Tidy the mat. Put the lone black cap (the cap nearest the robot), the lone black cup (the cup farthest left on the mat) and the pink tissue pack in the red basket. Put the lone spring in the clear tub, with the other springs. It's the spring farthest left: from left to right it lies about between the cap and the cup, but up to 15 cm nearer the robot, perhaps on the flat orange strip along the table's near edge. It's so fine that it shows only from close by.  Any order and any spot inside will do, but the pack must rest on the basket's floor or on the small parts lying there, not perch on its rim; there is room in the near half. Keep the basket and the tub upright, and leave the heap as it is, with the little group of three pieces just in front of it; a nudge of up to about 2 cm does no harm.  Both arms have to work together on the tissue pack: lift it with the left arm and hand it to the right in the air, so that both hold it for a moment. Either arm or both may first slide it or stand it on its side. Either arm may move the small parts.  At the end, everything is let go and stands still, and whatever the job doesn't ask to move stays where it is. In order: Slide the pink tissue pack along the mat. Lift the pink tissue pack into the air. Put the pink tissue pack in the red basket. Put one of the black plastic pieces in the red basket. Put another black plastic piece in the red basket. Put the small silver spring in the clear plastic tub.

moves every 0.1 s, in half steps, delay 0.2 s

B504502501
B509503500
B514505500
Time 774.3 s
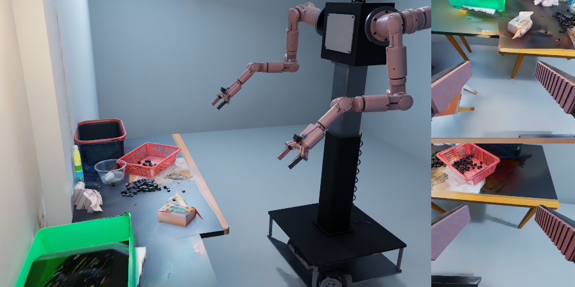C521 R495658823430567475465498594082e615602867 L564658612429567477469499595081e687602646 E500545

B517506500
B518507500
B518507500
B518508500
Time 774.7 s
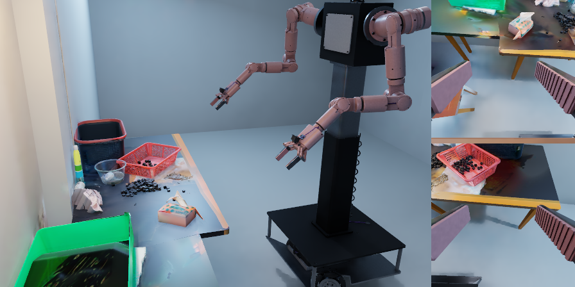C521 R492658821430567475465498594082e612602865 L561658610429567477469499595081e685602645 E500545

B518508500
B518508500
B518507500
B518507500
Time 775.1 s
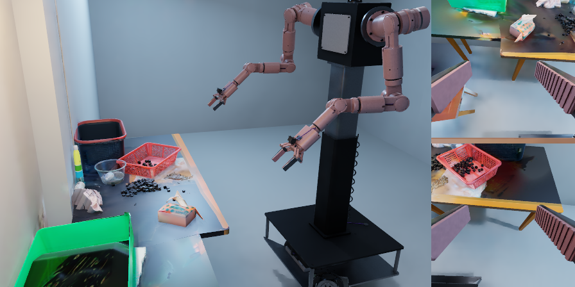C521 R489658818430567475465498594082e609602862 L558658607429567477469499595081e681602641 E500545

B519507500
B519507500
B519507500
B518507500
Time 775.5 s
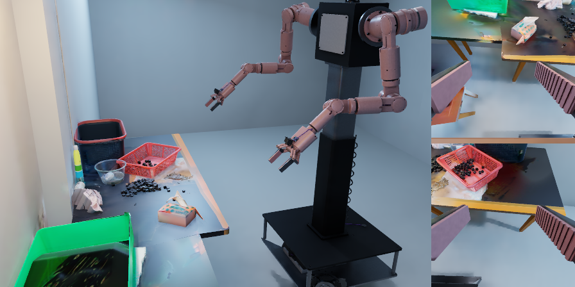C521 R485658815430567475465498594082e605602859 L554658604429567477469499595081e677602638 E500545

B518507500
B518507500
B518507501
B518507500
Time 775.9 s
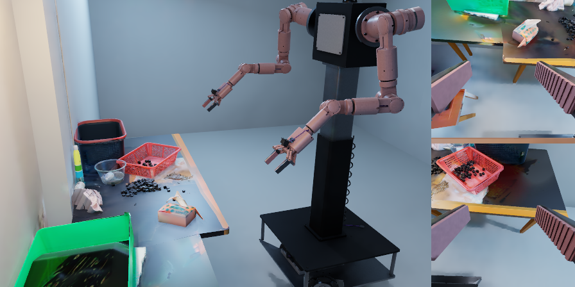C521 R481658811430567475465498594082e601602856 L550658601429567477469499595081e673602635 E500545

B518507500
B518507500
B518508500
B518508500
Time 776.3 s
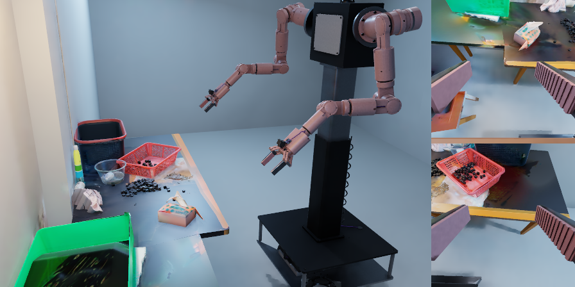C521 R477658808430567475465498594082e597602853 L546658598429567477469499595081e670602632 E500545

B518508500
B519507500
B519507500
B519507500
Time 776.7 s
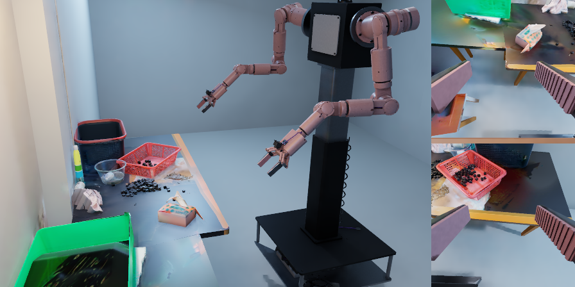C521 R473658805430567475465498594082e593602849 L542658594429567477469499595081e666602629 E500545

B518507500
B518507500
B518507500
B518507500
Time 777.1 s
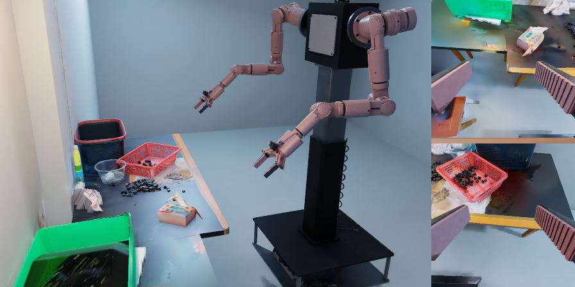C521 R469658802430567475465498594082e589602846 L538658591429567477469499595081e661602625 E500545

B518507500
B518507500
B518507500
B518507500
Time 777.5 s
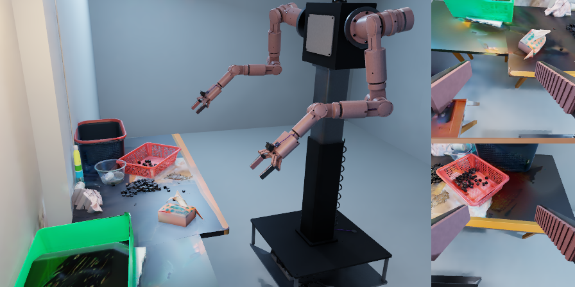C521 R465658799430567475465498594082e585602843 L534658588429567477469499595081e658602623 E500545

B518508500
B519508500
B519508500
B519507500
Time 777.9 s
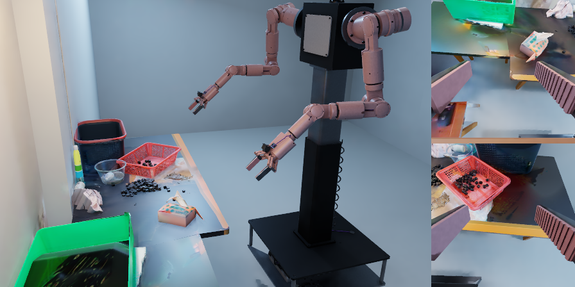C521 R462658796430567475465498594082e582602840 L531658585429567477469499595081e654602620 E500545

B518507500
B518507500
B518507500
B518507500
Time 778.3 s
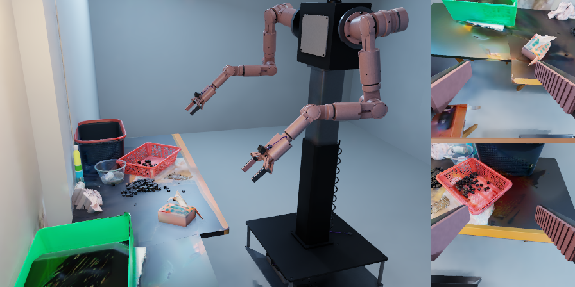C521 R458658793430567475465498594082e578602837 L527658582429567477469499595081e650602616 E500545

B518507500
B518507500
B518507500
B518507500
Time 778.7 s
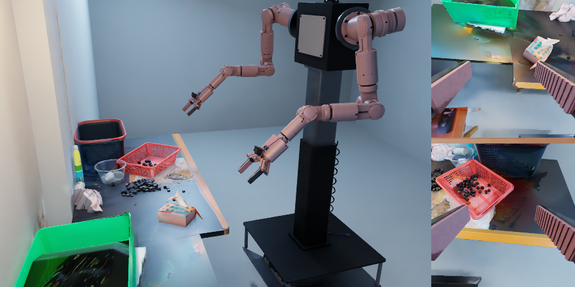C521 R454658790430567475465498594082e574602834 L523658579429567477469499595081e646602613 E500545

B519507500
B519507500
B519508500
B518508500
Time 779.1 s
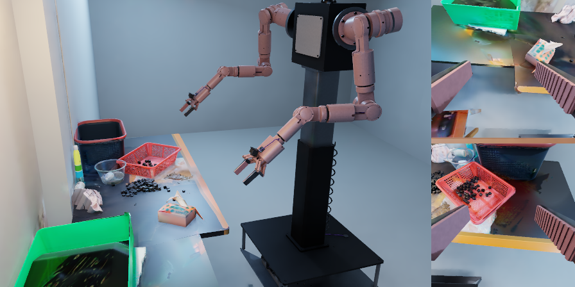C521 R450658787430567475465498594082e570602831 L519658576429567477469499595081e643602610 E500545

B518508500
B518507500
B518507500
B518507500
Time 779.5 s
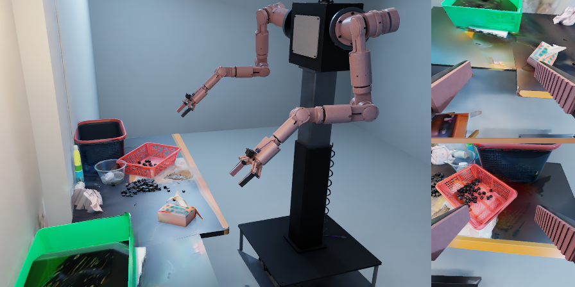C521 R446658783430567475465498594082e566602827 L515658572429567477469499595081e638602607 E500545

B518507500
B518507500
B518507500
B518507500
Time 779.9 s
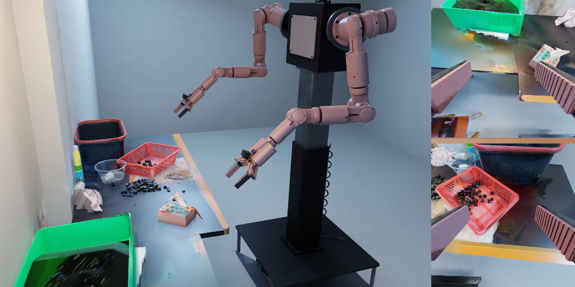C521 R442658780430567475465498594082e562602825 L511658569429567477469499595081e635602604 E500545

B519507500
B519507500
B519507500
B518508500
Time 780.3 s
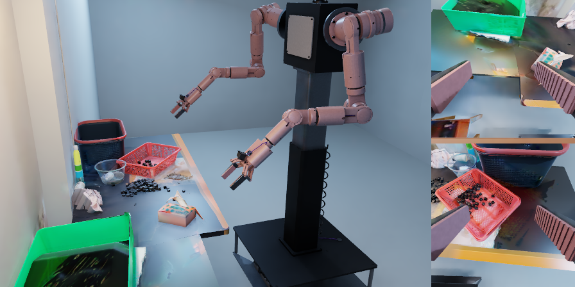C521 R438658777430567475465498594082e558602821 L507658566429567477469499595081e631602601 E500545

B518508500
B518508500
B518507500
B518507500
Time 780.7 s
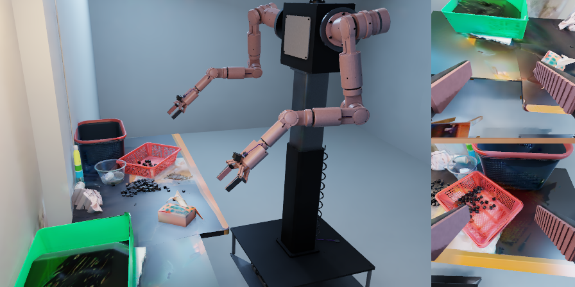C521 R435658774430567475465498594082e555602818 L504658563429567477469499595081e627602598 E500545

B518507500
B518507500
B519507500
B519507500
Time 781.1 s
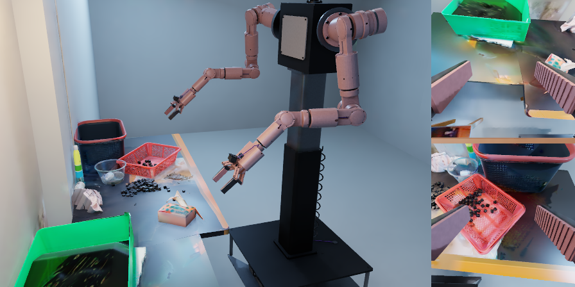C521 R431658771430567475465498594082e551602815 L500658560429567477469499595081e623602595 E500545

B519507500
B518507500
B518507500
B518507500
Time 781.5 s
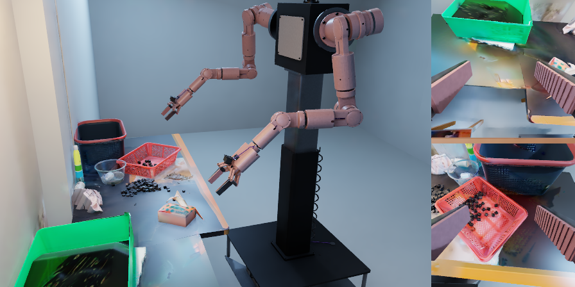C521 R427658768430567475465498594082e547602812 L496658557429567477469499595081e619602592 E500545

B518507500
B518508500
B518508500
B518508500
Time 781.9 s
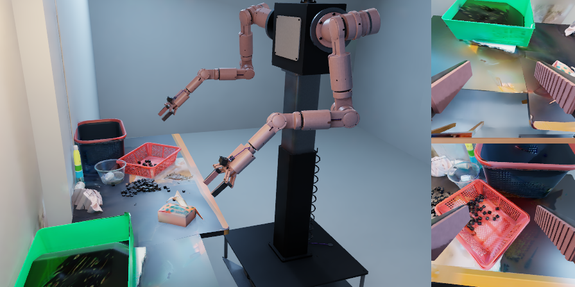C521 R423658765430567475465498594082e543602809 L492658554429567477469499595081e616602588 E500545

B518507500
B518507500
B518507500
B519507500
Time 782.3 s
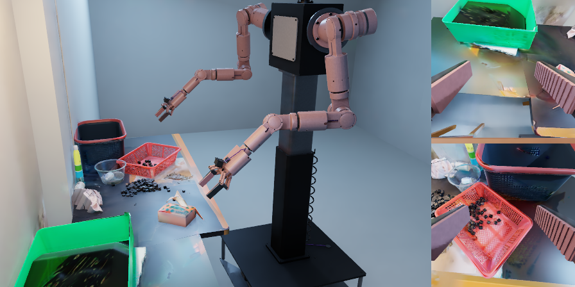C521 R419658761430567475465498594082e539602806 L488658551429567477469499595081e612602585 E500545

B519507500
B519507500
B518507500
B518507500
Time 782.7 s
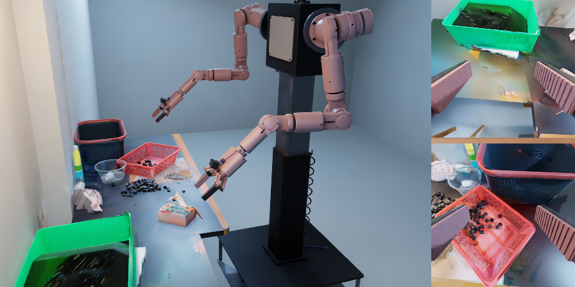C521 R415658758430567475465498594082e535602803 L484658548429567477469499595081e608602582 E500545

B518507500
B518507500
B518508500
B518508500
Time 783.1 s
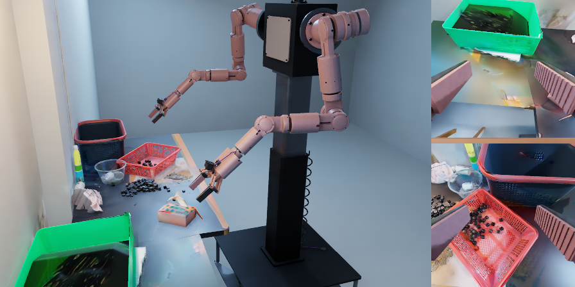C521 R411658755430567475465498594082e531602800 L480658545429567477469499595081e604602579 E500545

B518508500
B519507500
B519507500
B519507500
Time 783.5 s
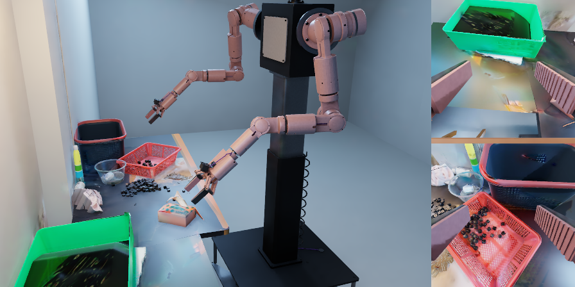C521 R408658752430567475465498594082e528602796 L477658541429567477469499595081e600602576 E500545

B518507500
B518507500
B518507500
B518507500
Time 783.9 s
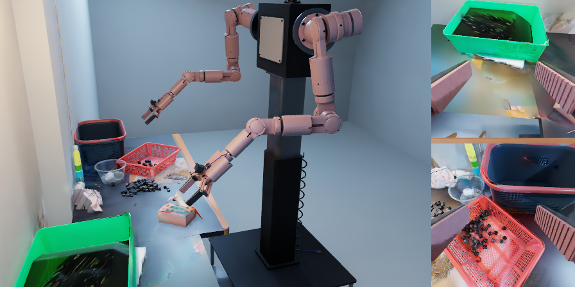C521 R403658749430567475465498594082e523602793 L472658538429567477469499595081e596602572 E500545

B518507500
B518507500
B518507500
B518507500
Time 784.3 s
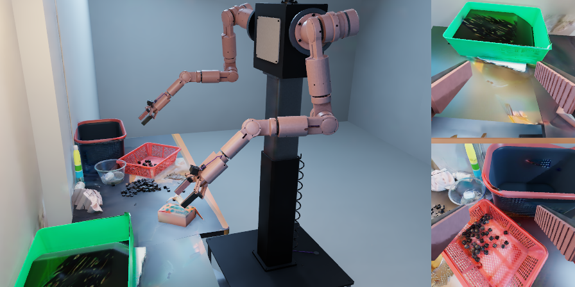C521 R399658746430567475465498594082e519602790 L468658535429567477469499595081e592602569 E500545

B519508500
B519508500
B519508500
B518507500
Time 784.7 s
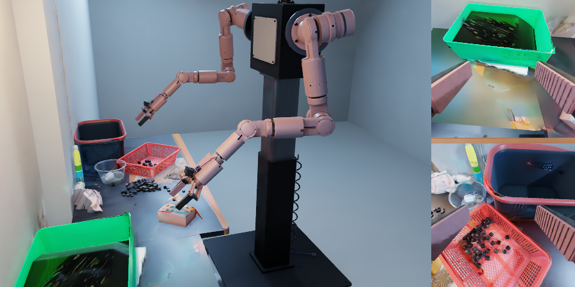C521 R396658743430567475465498594082e516602787 L465658532429567477469499595081e589602567 E500545

B518507500
B518507500
B518507500
B518507500
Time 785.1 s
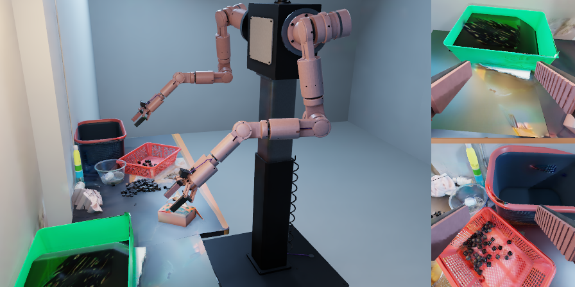C521 R392658740430567475465498594082e512602784 L461658529429567477469499595081e585602563 E500545

B518507500
B518507500
B518507500
B519507500
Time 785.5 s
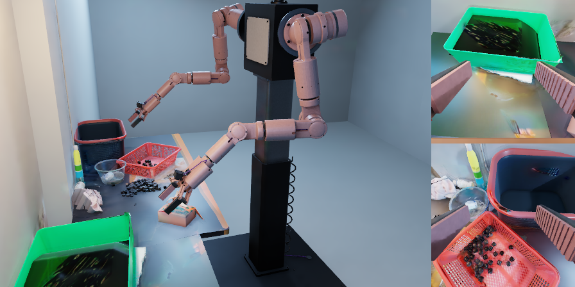C521 R388658736430567475465498594082e508602781 L457658525429567477469499595081e580602560 E500545

B519508500
B519508500
B514506500
B509504500
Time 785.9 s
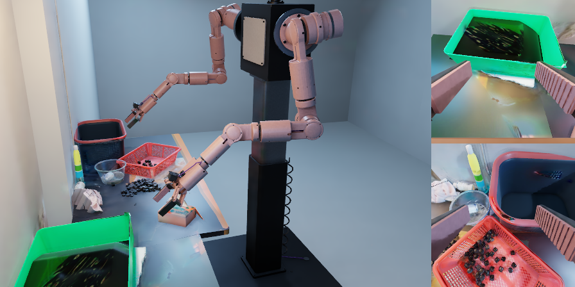C521 R384658734430567475465498594082e505602778 L453658523429567477469499595081e577602557 E500545

hold
hold
hold
hold
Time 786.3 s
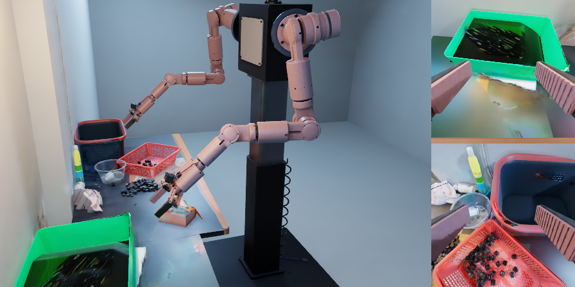C521 R382658732430567475465498594082e502602776 L451658521429567477469499595081e574602556 E500545

L500518525504502495500e492500506
L499560590513508481500e472502520
L505596670522516465500e445504539
L516602731523524455500e427500554
L535586761519532449500e420492564
L550552749510538451500e416486567
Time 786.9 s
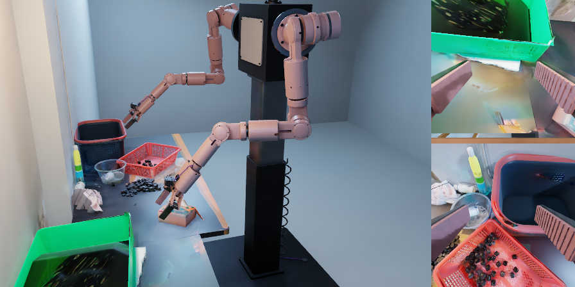C521 R382658731430567475465498594082e502602776 L454673546443581491476494597081e567602561 E500545

L556518704503536459500e427480562
L551498645497530470500e446480549
L530492582497520484500e466486531
L507494530499508496500e488494511
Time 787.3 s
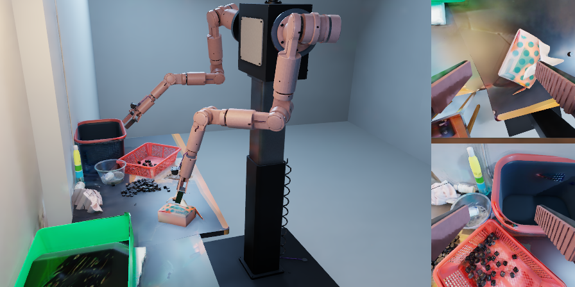C521 R382658731430567475465498594082e502602776 L465684594474596507499493600081e551599574 E500545

L501498504
hold
hold
hold
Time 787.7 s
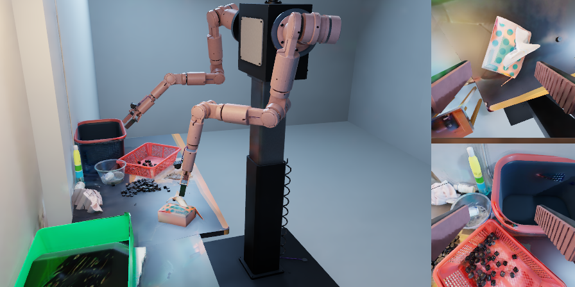C521 R382658731430567475465498594082e502602776 L468683602479598508505493600081e548598577 E500545

L488504504499502502460
L477506511501506504460
L475504513502508507469
L475506511502506507488
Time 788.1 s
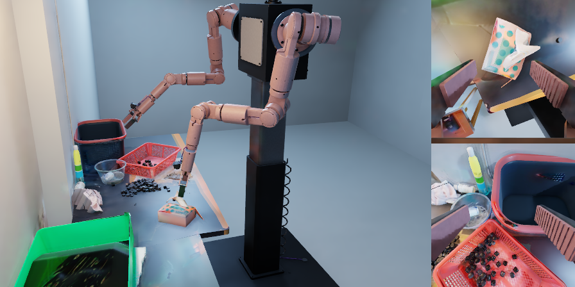C521 R382658731430567475465498594082e502602776 L466684603479597508506493600062e547597577 E500545

L477506511503506505500e482496479
L477504511503508505500e480496477
L479504506500506506500
L480506508501506504500
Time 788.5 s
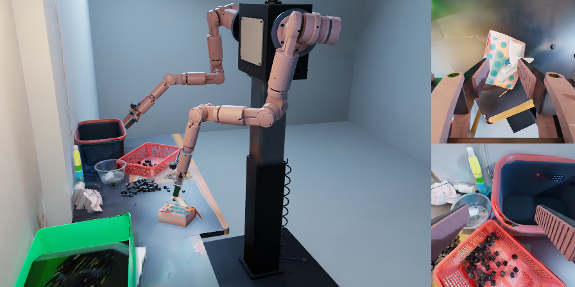C521 R382658731430567475465498594082e502602776 L460685605474596511513492599040e543597575 E500545

L477508511501506504500
L475506511502506507500
L477508511502508507500
L477510511501508504500
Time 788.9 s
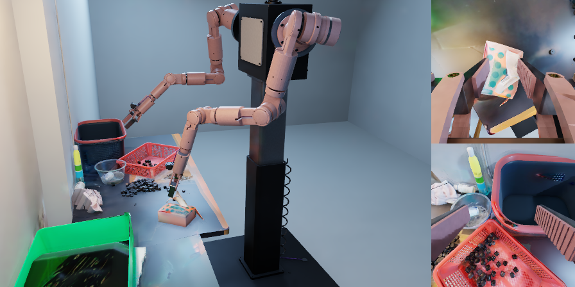C521 R382658731430567475465498594082e502602776 L455686608470595514518491598040e540595574 E500545

L475508511503506505500e478490491
L478506508503504505500e483492488
L481508506501506504500
L480512510500508506500
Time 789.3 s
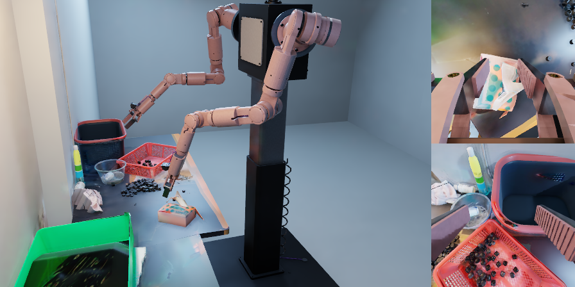C521 R382658731430567475465498594082e502602776 L451688610468593516522491597040e537594573 E500545

L477512511502508507500
L478514509503506505500
L478512509501506504500
L477512511500508506500
